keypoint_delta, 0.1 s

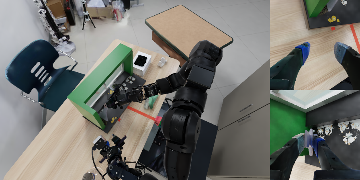R -161 764 341, -84 54 -5, 40 67 63, 10. L -123 767 159, -27 67 70, 69 -37 62, 40. Camera 902, 0 87 50, 100 0 0

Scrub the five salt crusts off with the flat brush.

R518501532505507510497494498 L500500500503498503497502497
